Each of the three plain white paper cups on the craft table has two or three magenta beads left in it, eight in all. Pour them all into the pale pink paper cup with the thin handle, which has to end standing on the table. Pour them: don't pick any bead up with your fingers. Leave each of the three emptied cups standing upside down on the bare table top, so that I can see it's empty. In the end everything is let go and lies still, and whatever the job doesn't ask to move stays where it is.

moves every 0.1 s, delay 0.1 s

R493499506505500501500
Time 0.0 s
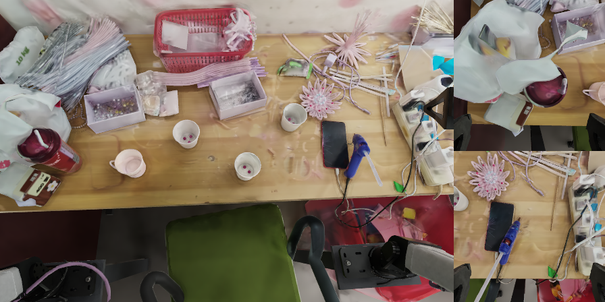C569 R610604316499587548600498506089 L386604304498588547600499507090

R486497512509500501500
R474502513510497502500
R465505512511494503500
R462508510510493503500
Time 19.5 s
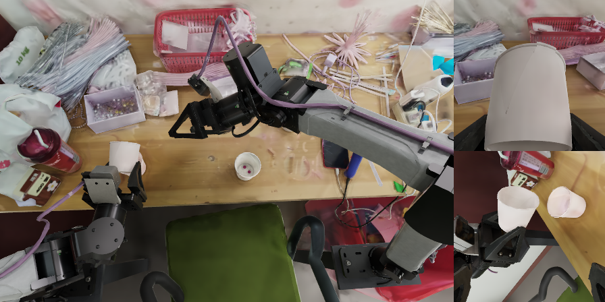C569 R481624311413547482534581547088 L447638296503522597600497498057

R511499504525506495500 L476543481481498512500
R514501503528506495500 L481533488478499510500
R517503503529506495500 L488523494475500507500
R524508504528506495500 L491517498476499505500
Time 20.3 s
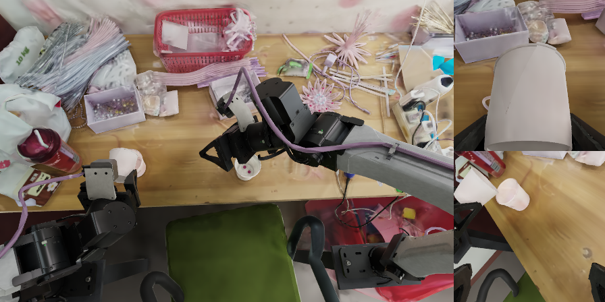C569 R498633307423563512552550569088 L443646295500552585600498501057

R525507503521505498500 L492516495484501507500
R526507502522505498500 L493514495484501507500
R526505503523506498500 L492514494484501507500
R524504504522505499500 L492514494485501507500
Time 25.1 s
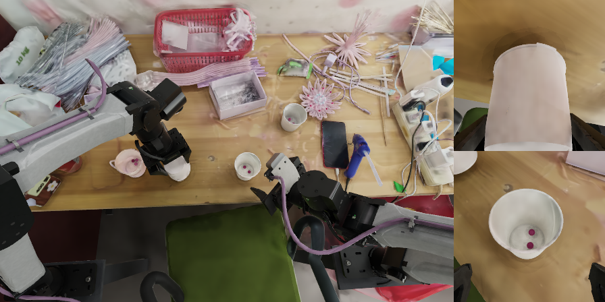C569 R529660298440560553566499575088 L472662302524594476585491552057

L489513481490499506500
L491507485492499505500
L495501490495500503500
L497499495
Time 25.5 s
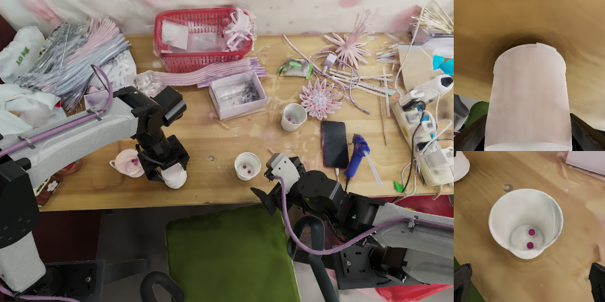C569 R529660298440560553566499575088 L469666298520593469585500553057

L499499498
hold
hold
L501499501
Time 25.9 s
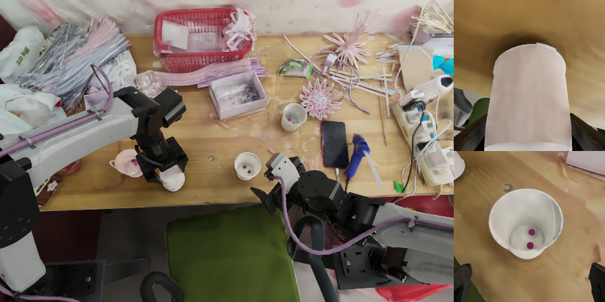C569 R529660298440560553566499575088 L469665296519593467585502553057

L501499502
L502499502
L501499502
L501499502
L501499502
L501499502
R488501508500500501500 L502504503
R478502514501500502500 L502508503502500499500
R472500517502500504500 L503510503
R471493519504500506500 L502511502
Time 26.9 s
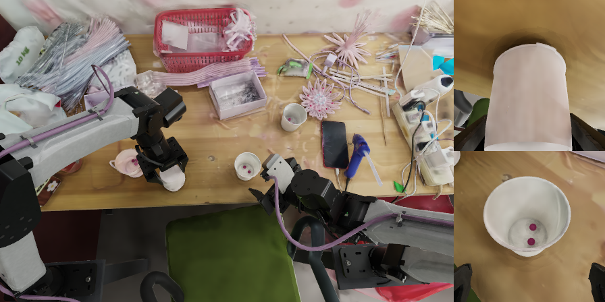C569 R528665298442564551565499576088 L469666297519593467585502553057

R474490518504500507500 L499512500
R477493516503500505500 L498512498
R481494514503500504500 L498511498499500501500
R484494514503500504500 L497511498499500501514
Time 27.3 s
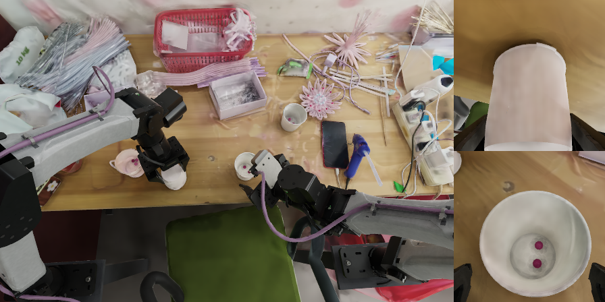C569 R522667302441563551565499576088 L469667298520593468585500553057

R487494513503500504500 L497511498499500501507
R488494513503501503500 L497511497
R488494512502501503500 L498508497
R488492511503500503500 L498507498
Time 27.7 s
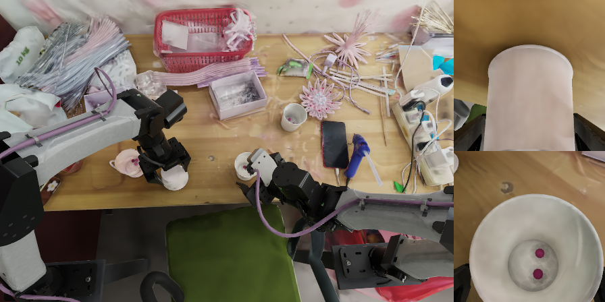C569 R520669303442563551565499576088 L469668297519593468585501553065

R489492510503500503500 L499504499500500500526
R491493510502501503500 L499502500500500500526
R491492509502501503500 L500500500500500500515
R492491509502501503500
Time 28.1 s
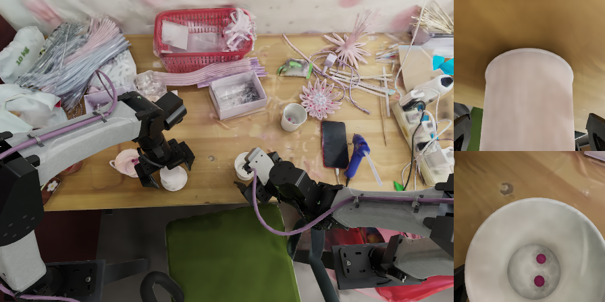C569 R519670304442563551565499576088 L469669297519593468585501553089

R492490508502501503500
R493490508502501503500
R493491508502501503500
R494491507502501503500
R495493506502500503500
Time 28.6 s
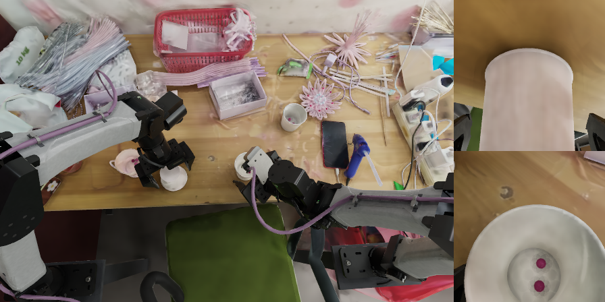C569 R518669305441563551565499576088 L469669297519593468585501553089

R497495504
R498498502
hold
hold
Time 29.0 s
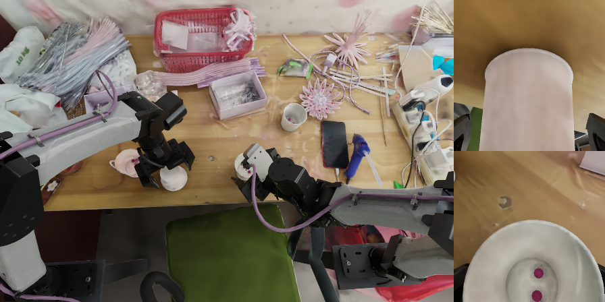C569 R518668306440561552566500575088 L469669297519593468585501553089

hold
hold
hold
R500500500500500500480 L495489497499501501500
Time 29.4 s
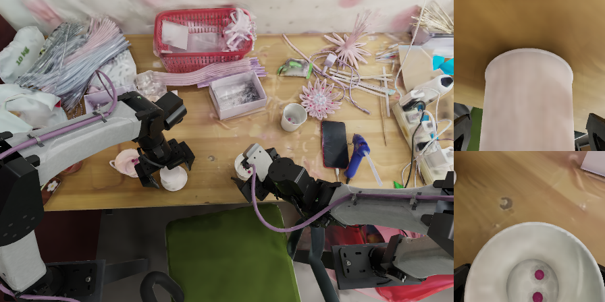C569 R517668306440560552566500576088 L469669297519593468585501553089

R500500500500500500480 L490478495498501503500
R502501499499500499469 L490465502502500503500
R503503498498500498480 L493454513508499501500
R504504497498500497488 L495456517510499500500
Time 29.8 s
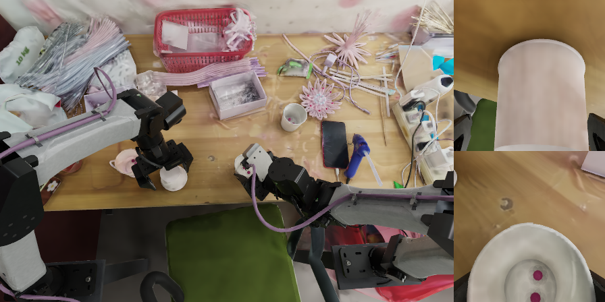C569 R517668306440560552565500576060 L468667296517592465585505553089

R505502494495500497493 L493451507515501501500
R506499490493499496493 L491450495518502504500
R506499490493499496493 L491458492516502504500
R500491489489499499490 L493457484519503505500
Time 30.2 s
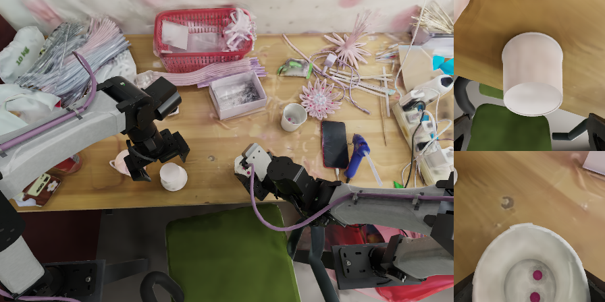C569 R517668306440562551565500576057 L467655298516596477585499552089

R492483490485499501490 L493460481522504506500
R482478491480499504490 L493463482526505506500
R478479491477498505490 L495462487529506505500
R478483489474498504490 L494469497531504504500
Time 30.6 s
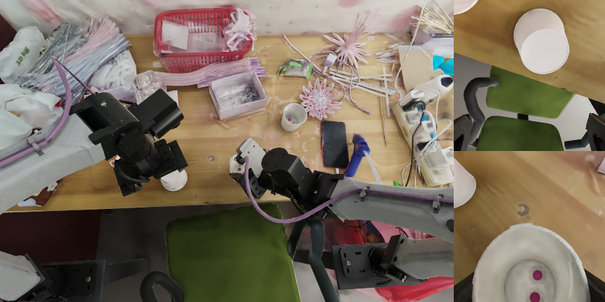C569 R512662305438566542562510577057 L466644289510599493590494544089

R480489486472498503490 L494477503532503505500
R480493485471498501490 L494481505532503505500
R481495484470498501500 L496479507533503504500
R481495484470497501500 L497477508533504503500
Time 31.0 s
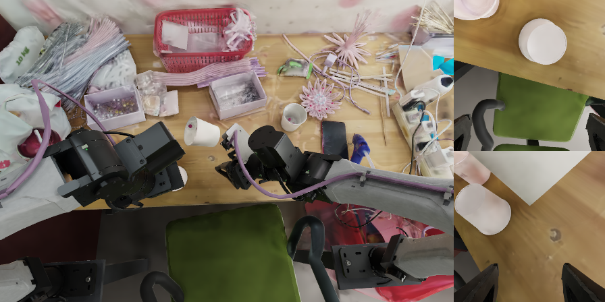C569 R502654304431568526558530575047 L464640285503599517594492533089

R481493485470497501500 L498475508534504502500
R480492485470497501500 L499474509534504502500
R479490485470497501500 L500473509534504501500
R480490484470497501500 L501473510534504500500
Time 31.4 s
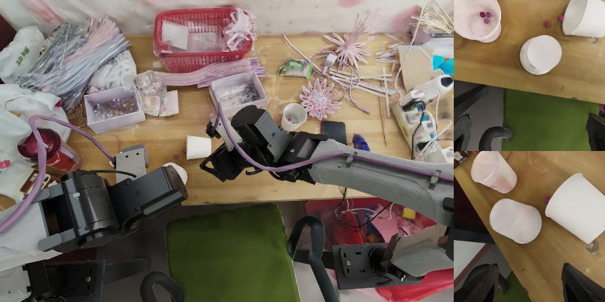C569 R492649303427568508554550568047 L463637282499591541597491521089

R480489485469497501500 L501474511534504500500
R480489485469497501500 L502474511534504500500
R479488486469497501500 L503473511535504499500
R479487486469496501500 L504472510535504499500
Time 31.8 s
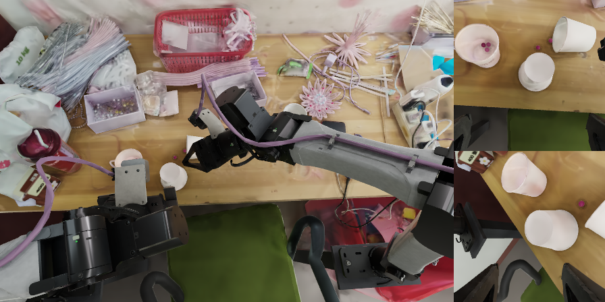C569 R483643302424564489548567556047 L463635281499578563599493510089

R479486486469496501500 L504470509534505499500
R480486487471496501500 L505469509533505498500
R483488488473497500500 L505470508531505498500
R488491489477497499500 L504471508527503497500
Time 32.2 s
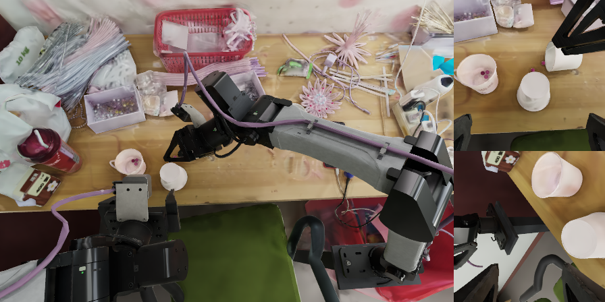C569 R473637301421555473542581541047 L464634281502559581600498499089

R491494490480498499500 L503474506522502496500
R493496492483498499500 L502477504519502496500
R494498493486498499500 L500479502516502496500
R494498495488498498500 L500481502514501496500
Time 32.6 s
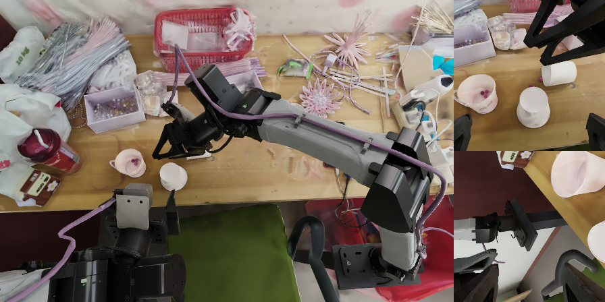C569 R468634300420549464539587530047 L465632281505546589600501493089

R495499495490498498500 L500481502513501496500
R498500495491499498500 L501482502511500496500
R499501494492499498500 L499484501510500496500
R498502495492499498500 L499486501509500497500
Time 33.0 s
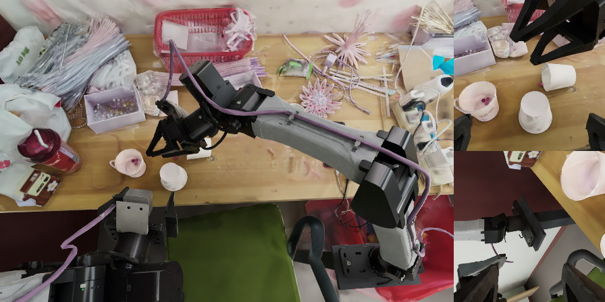C569 R466633301420546461538589526047 L464632280507540592599504490089

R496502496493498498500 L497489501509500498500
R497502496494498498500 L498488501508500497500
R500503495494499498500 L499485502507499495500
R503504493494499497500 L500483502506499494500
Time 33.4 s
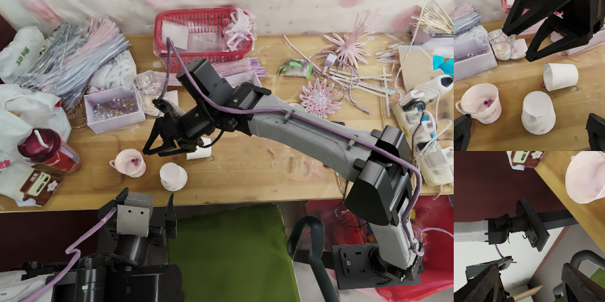C569 R464632301420544460537590524047 L464633280507537592599508489089

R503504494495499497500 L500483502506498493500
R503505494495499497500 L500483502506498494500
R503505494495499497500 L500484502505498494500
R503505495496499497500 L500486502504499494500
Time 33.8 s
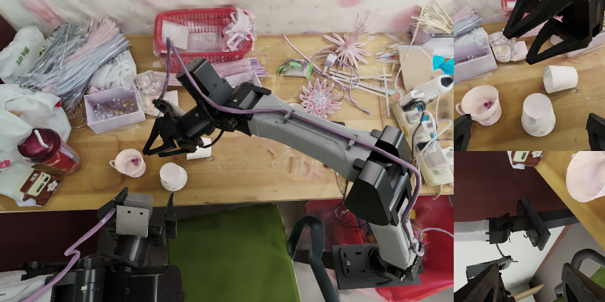C569 R464632301420544459537590523047 L464632280508535593599507489089

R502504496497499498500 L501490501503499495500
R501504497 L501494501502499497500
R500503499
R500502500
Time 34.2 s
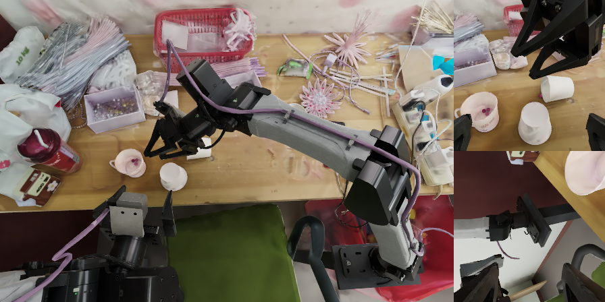C569 R465633300421544457539590520047 L464629281508532595600502491089

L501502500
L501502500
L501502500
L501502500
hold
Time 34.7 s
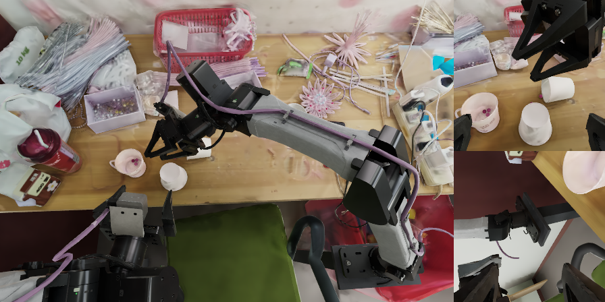C569 R465633300421544457539590520047 L464629281508531595600503491089

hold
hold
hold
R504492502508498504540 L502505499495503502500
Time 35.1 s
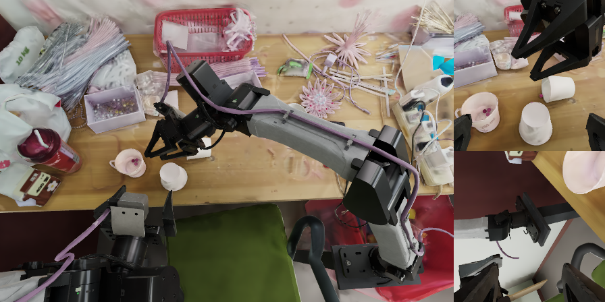C569 R465633300421544457539590520047 L464629281508531595600503491089

R508485504515496508540 L504510498491505503500
R516487511522494510526 L505514500486507505500
R525490517527494512500 L505516502482508505500
R532490524530494512500 L504516505480507505500
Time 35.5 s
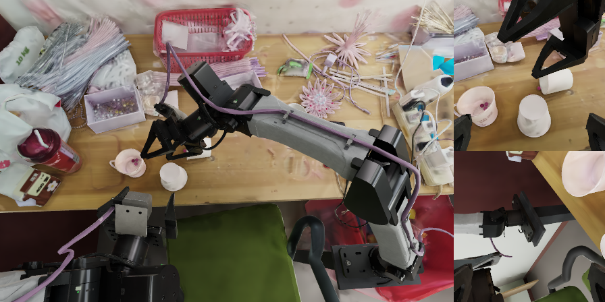C569 R467635301422545457535589529087 L465632280510538592599505487089

R534490526532494513500 L505515505479508505500
R532491526533494513500 L505514504478509505500
R532495524533493512500 L505515503477509506500
R531497524533493512500 L504515502477509506500
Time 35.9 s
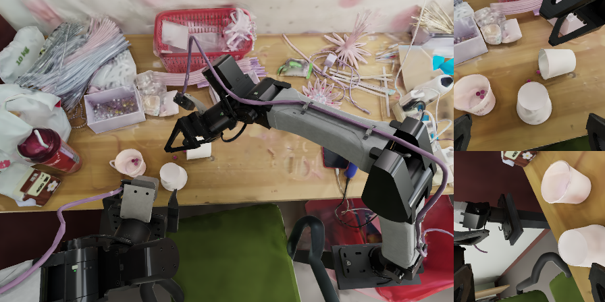C569 R477638308420547463525583551088 L465636284510555583598506483089

R530497525534493512500 L505517502477510506500
R530495526535494512500 L504520501477510507500
R528493526535494513500 L503521501476510507500
R526493522536494513500 L504519500476510506500
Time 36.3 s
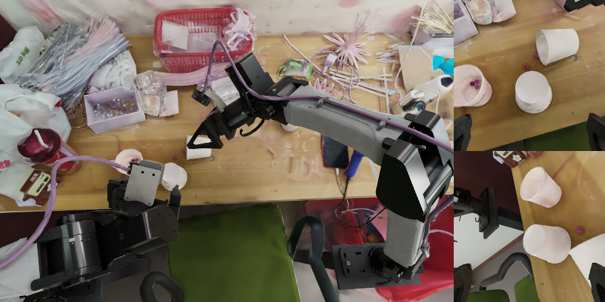C569 R486642315418548470515569571088 L465640287511571569597506478089

R525495518535495512500 L504517500476510505500
R521504512534494511500 L504517499477510505500
R517510510533494510500 L503517499477510505500
R512515509533494510500 L503516499476509505500
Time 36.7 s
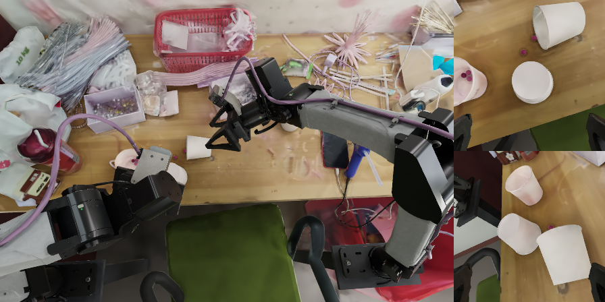C569 R494647319415548478505550587088 L466644290509584553596506473089

R511518509533494510500 L502515499476509505500
R509514511533495511500 L502514499477509504500
R509512512533495511500 L501514498477509504500
R506505512526497508500 L501511495483507503500
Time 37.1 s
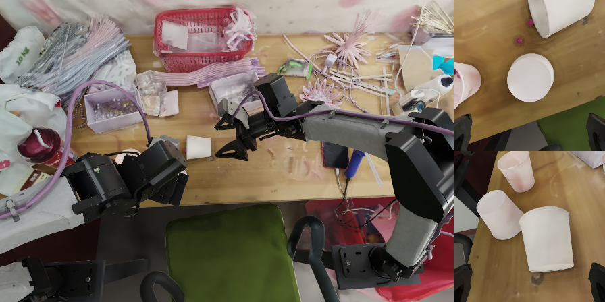C569 R498656319413546483496527596088 L466649293507594534595505468089

R505506509520498506500 L502508496486506502500
R505508507515499504500 L501506496489505501500
R508514504511499502500 L502504500490503500500
R509517503508500500500 L501504501492502500500
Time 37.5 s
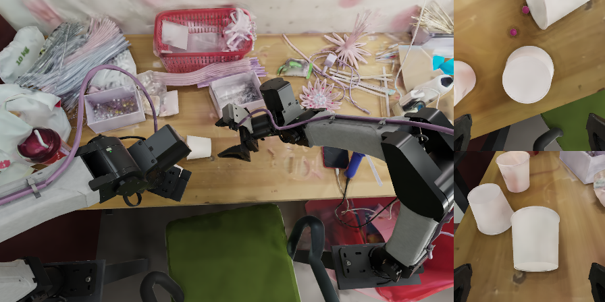C569 R499658321410542488491509599088 L467651294505597523593504465089

R508516502507500500500 L501504500492502500500
R507511502505501500500 L501503497494503500500
R506510501504501500500 L501502498495502499500
R507510501504501499500 L501502498495502499500
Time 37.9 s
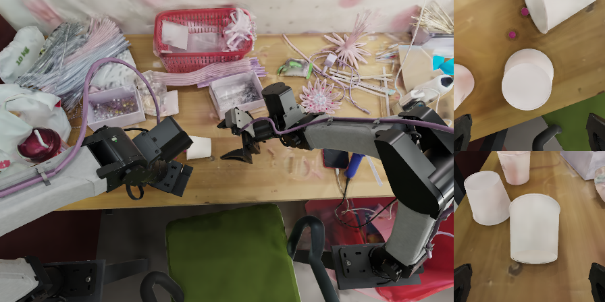C569 R500661321410542489490505599088 L468652296505598519593503464089

R508513501503501499500 L501502500495502499500
R508514501502501498500 L501502501495501499500
R507512501 L501502500496501500500
R506509501 L501501498496502499500
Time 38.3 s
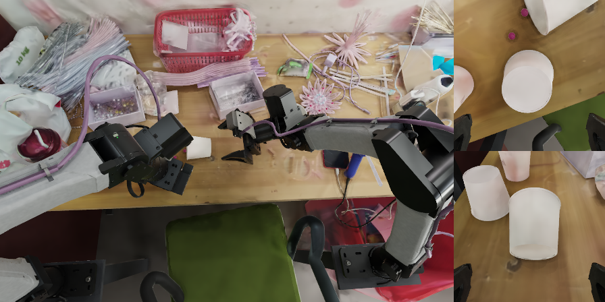C569 R501663321410542489489503599088 L468652297505598518593502464089

R506506500 L501501497496502499500
R505506500 L500501496496502499500
R505506500 L500501497497501499500
R505505501 L500501497497501499500
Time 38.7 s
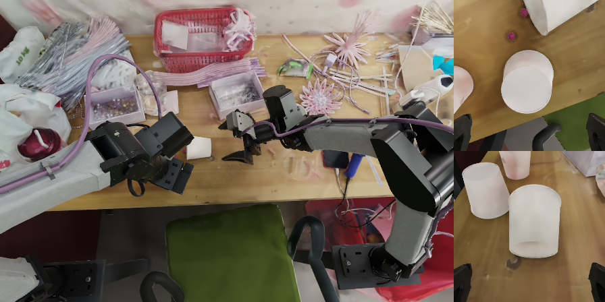C569 R501663321410542489489502599088 L468652297505598517593502464089

R505505501 L500500498
R503502502
hold
hold
